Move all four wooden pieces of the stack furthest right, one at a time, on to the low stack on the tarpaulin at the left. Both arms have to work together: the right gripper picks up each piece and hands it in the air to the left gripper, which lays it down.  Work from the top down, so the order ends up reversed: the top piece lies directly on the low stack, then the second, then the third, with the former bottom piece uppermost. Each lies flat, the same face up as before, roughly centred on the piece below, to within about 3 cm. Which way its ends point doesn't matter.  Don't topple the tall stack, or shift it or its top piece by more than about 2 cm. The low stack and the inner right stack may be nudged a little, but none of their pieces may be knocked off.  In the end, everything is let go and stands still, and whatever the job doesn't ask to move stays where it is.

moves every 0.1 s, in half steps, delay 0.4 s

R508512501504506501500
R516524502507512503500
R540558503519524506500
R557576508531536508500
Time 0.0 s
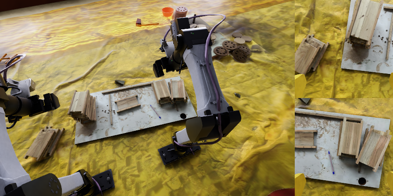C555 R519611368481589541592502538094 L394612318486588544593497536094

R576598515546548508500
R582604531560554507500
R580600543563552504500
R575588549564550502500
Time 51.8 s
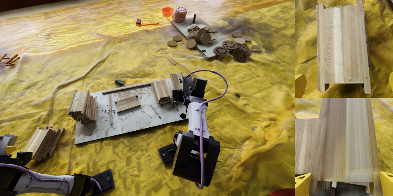C555 R543653372486563576598501517072 L353659293516580557598497478093

R377482447501410503490 L652450550498548499500
R380480450504410501490 L650450549498546499500
R382476451506410502490 L649450549498544499500
R384476450506410502490 L646452545496542499500
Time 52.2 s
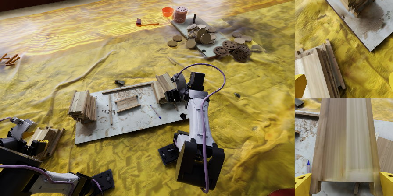C555 R527648365461567563587504549072 L375649304530580551588498452093

R386476450505412504490 L643454546496540499500
R387476448505412504490 L638450549498540499500
R390478447504414506490 L633444551501538503500
R392476448506414507490 L630452552503534503500
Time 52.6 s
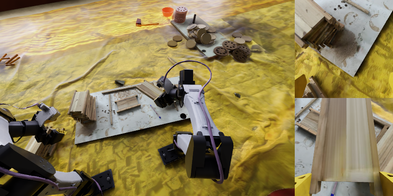C555 R508648358437568538556506582072 L399643315543581541570499429093

R393478449504416506490 L628466551501532503500
R403478451503422508490 L605498544499520502500
R415480453501428507490 L582518543501508503500
R440482461500446506490 L548520532
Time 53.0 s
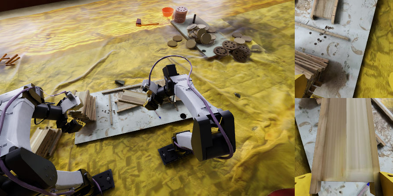C555 R488647350427568502509506599072 L425636326553581526546499411093

R459482468498460506490 L527520524504494501500
R483490484501480503490 L508508518506494502500
R496500499504492501490 L499502514506496500500
L498496510506498500500
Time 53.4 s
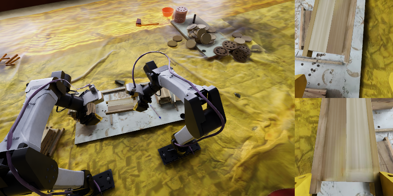C555 R474646345429567478475504597072 L441637331555581518535497406093

L500496506
R501500496 L503496503
R502500494 L503496503
R502502494 L503496503
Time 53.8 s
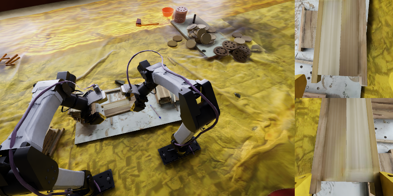C555 R471646344431567473464502593072 L442639332555581519537497407093

R502500494 L501496503
R502500494 L501496503
R502500494 L503496503
R502500494 L503496503
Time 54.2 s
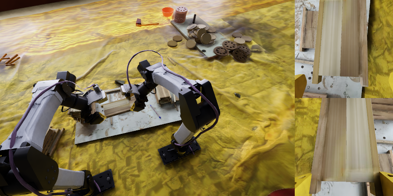C555 R471646345431567473464500593072 L442639333555581520538497407093

R502500494 L503496503
R502500494 L501496503
L501496503
L502496501
L509506510506504502500
L515516517506508502500
L511516515506506502500
L512520513506506502500
L508518512506504502500
L509516510506504502500
L508516512506504502500
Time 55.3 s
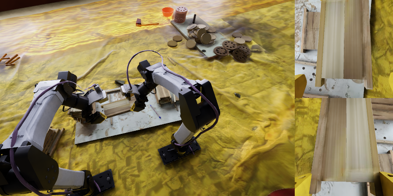C555 R471646344431567473464501593072 L443640334555581520536498407093

L507512509506504502500
L505512509
L506514507
L505516504
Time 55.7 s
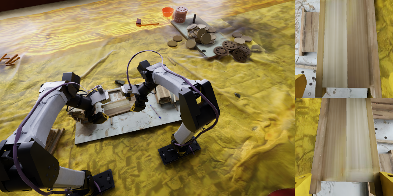C555 R471646344432567472464501593072 L444643335555581519535499406093

L505512504
L502504505
L502500505
hold
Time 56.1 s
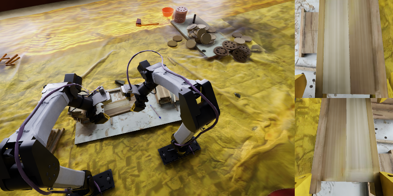C555 R471646344432567472464501593072 L445645336555581520534500406093

hold
hold
hold
hold
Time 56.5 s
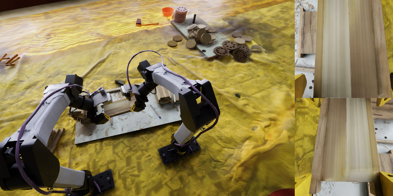C555 R471646344432567472464501593072 L445647336555581520534500406093

hold
hold
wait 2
L501500498500498500460
L501500498500498500460
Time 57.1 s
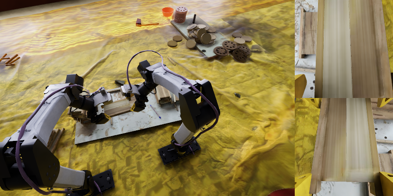C555 R471646344432567472464501593072 L445647337555581520533501406093

L500498500500500500460
L497496501502500501460
L497496501502500501460
L497496501502500501460
L499496502
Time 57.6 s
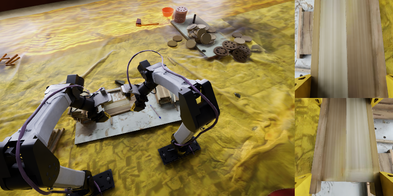C555 R471646345431568473464501593072 L446647336555581519533500406072

L497496501
R499498497498500499523 L499496502
R499498497498500499523 L499496502
R501498498498500499521 L497496501
R499502502 L499494502
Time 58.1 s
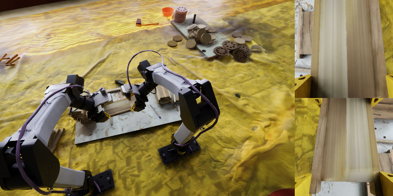C555 R471646345431568473464501593072 L446647336555581519533500406072

R500504504 L501494503
R500504504 L501494503
R500504504 L501494503
R510502508502498501500 L489492500
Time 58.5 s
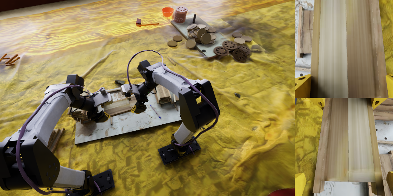C555 R471645344431567472464502593094 L445647336554582519534500406072

R519498512503498503500 L480488496505500498490
R552496525503500503500 L458482487
R582498537504506500500 L435474478504502495490
R607508545504528491500 L410468462505496493490
R618518543502546484500 L399462451506490491490
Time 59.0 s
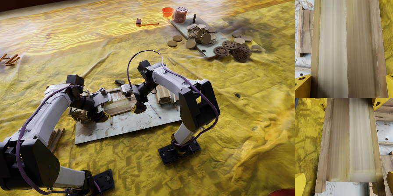C555 R471645344431566471463502593094 L445647336554582520534500406072

R611526534501560481500 L392464442506480491490
R605530529501568477500 L392464435507472492490
R594532533499574476500 L394466432507464492490
R592532543498580478500 L397474429506458491490
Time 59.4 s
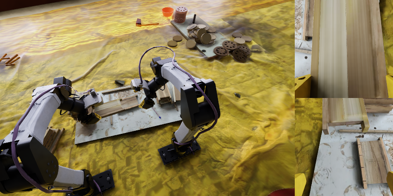C555 R483643352427565479473501596094 L432647334552582523539501408072

R597534549496584477500 L400482428504456489490
R597534554496586479500 L402486428504454489490
R599532555494588478500 L400486432506454490490
R601530555493588480500 L399486436506454490490
